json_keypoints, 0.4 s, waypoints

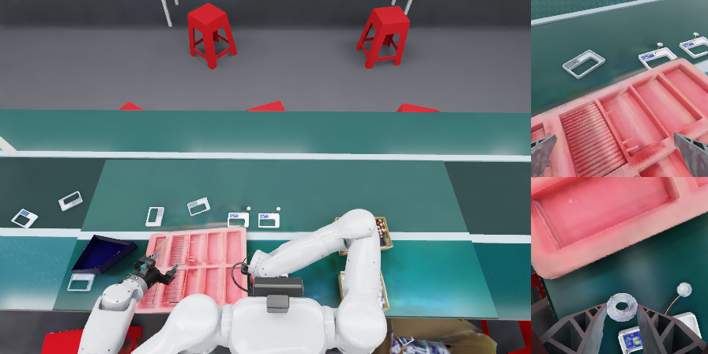R 192 69 95, 4 14 -99, 94 -35 -1, 20. L 248 399 177, 74 -31 -60, -39 -92 -1, 83. Camera -97 19 1319, 53 2 -85, 2 -100 -1
{"right": {"points": [187.2, 52.3, 214.0, 173.3, 75.8, 95.5, 210.5, 61.9, 95.1]}, "left": {"points": [159.9, 436.2, 249.1, 228.3, 351.9, 176.8, 268.5, 446.3, 177.5]}}

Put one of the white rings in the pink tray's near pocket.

{"right": {"points": [167.9, 157.9, 201.9, 154.3, 162.8, 82.0, 180.4, 153.1, 81.8]}}
